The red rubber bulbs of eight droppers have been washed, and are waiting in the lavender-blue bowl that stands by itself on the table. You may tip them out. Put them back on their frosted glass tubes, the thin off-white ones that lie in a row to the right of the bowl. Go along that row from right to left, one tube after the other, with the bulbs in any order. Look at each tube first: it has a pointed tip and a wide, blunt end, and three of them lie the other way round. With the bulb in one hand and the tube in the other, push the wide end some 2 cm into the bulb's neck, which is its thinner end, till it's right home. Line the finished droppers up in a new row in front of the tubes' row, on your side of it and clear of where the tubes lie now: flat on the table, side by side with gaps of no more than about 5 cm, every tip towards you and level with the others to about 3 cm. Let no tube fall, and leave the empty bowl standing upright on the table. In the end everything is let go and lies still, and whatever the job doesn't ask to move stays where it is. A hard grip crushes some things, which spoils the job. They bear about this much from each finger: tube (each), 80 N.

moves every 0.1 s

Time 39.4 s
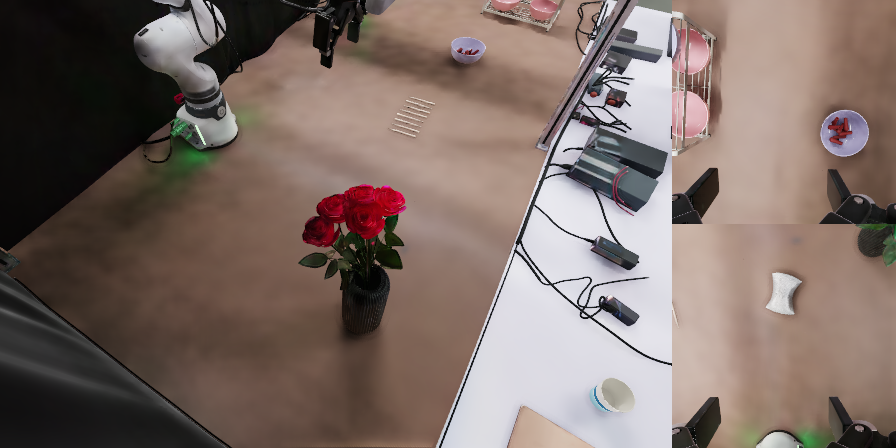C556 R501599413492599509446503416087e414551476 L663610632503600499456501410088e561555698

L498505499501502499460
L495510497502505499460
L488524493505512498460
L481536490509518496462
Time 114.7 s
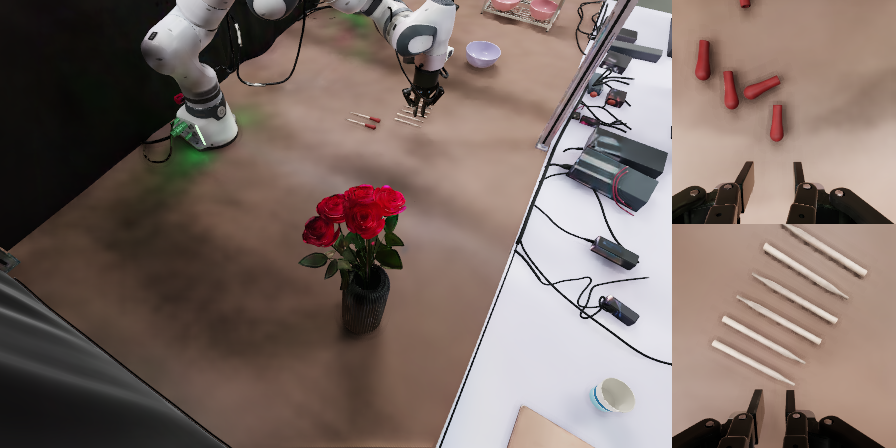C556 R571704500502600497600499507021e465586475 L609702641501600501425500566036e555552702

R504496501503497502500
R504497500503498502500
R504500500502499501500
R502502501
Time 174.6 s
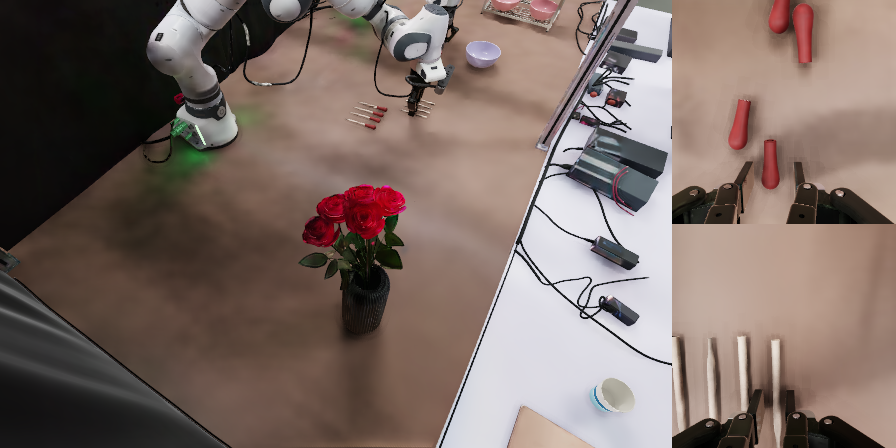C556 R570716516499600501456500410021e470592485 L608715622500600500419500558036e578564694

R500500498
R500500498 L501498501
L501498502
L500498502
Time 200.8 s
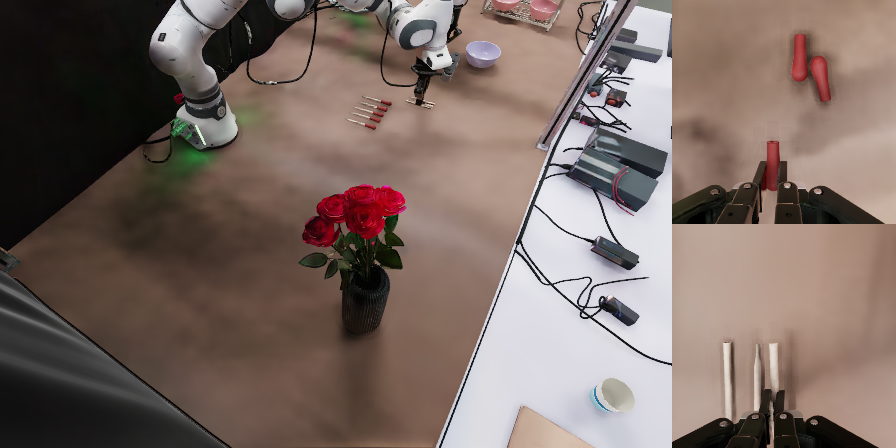C556 R576708524503600499458501409005e470592490 L608707610499600499430500571012e579565694

R473442517491466492495 L472446494507494512490
R463444522486455489495 L464446487508492517490
R456456527480447488495 L459456480509491522490
R452467529476443488495 L456466474509491525490
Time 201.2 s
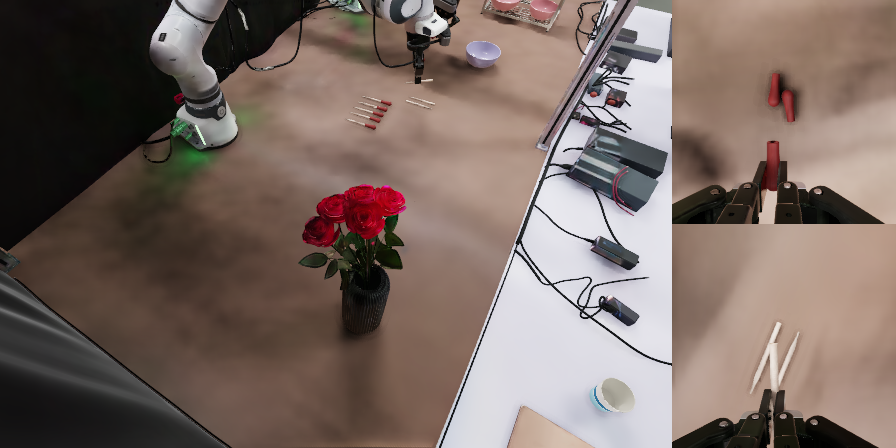C556 R571694533519598490500489401005e462579493 L599693608486599508424484563012e573561695

R451480529472442489495 L454479469510490527490
R453489528469443491495 L450490464510488529490
R458493526468446494495 L443498452510488529490
R464494525468449497495 L439503444510488528490
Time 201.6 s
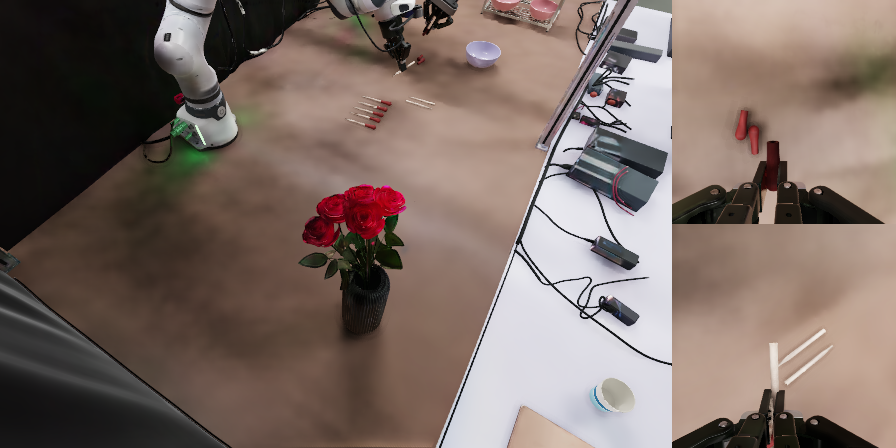C556 R559691547539589478550459424005e453571500 L587688602465592517424462552012e579566690

R474493521473459500495 L441504438508490522490
R482491516478468502495 L444503436506491517490
R492490506484480502495 L452500439504494512490
R499490500489488502495 L459496445502496509490
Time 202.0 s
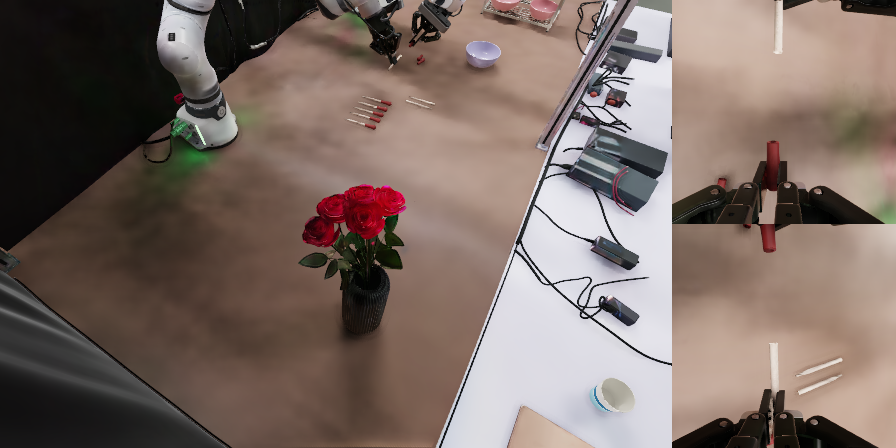C556 R554692556547585475570448451005e451570505 L572691586454587518425451544012e585577680

R503490495493494501495 L470494455502498507490
R506491494494496501495 L477494464501499507490
R506491493495498501495 L485496476501499506490
R505492493496498501495 L490498485501499506490
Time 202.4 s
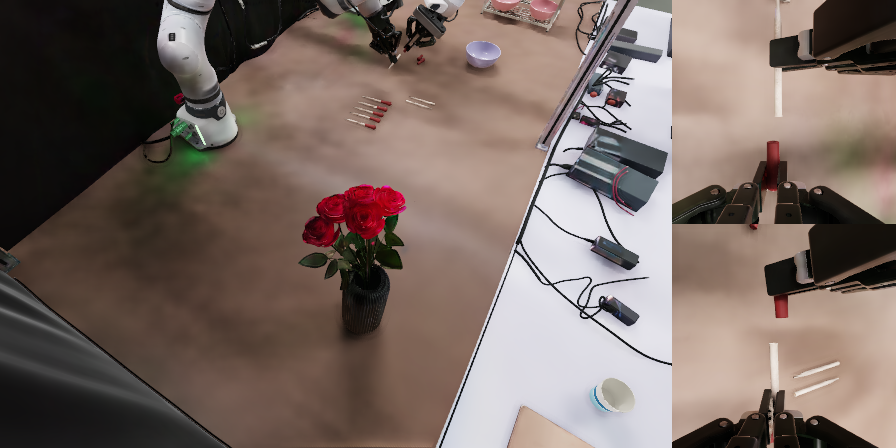C556 R554691557547585475572447455005e451570505 L567689577453586518425450543012e585581674

R503493493496499501495 L493499491501499506490
R502494493496499501495 L493499494502500506490
R502495493496499501495 L492499494502500506490
R502495494497499501495 L491498493501500506490
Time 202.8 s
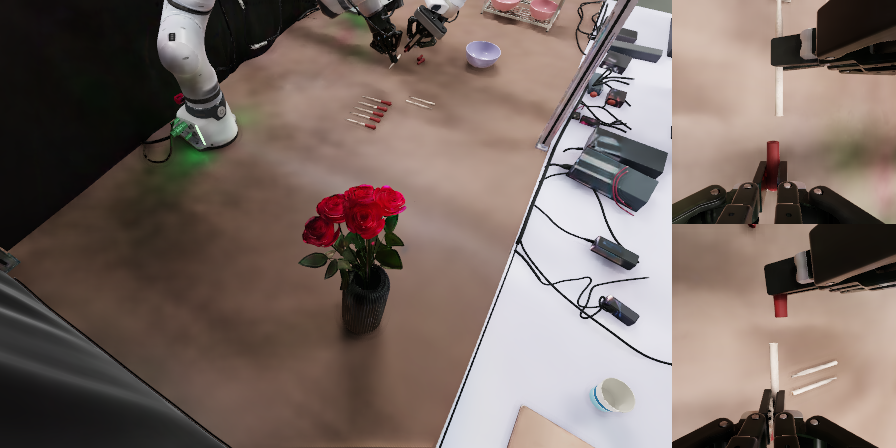C556 R554690556547584474572446456005e451570505 L567689577452586518425449542012e585582673

R502495495 L491499492501500505490
R501496496 L493500494500500504490
R500497497 L496500497
R498498498
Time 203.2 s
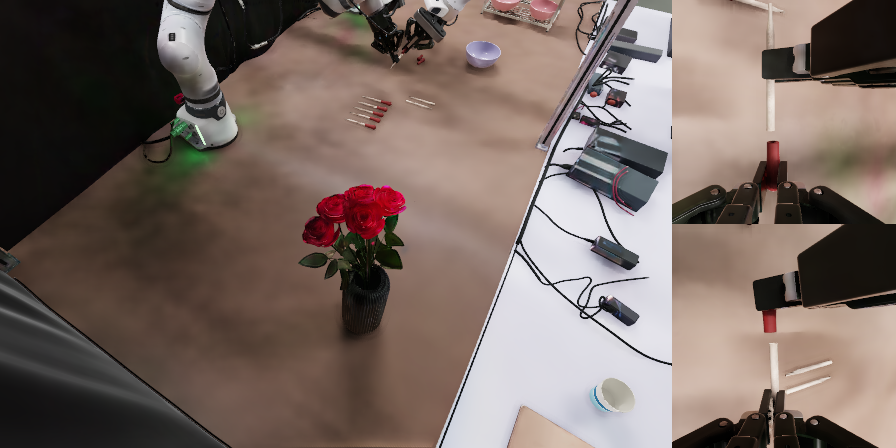C556 R556690555547584473572445458005e451570505 L565690575448583519427445541012e586584671

R497499499 L501499501
R497499500 L502498502
R497500500 L502498502
R497500500 L501499502
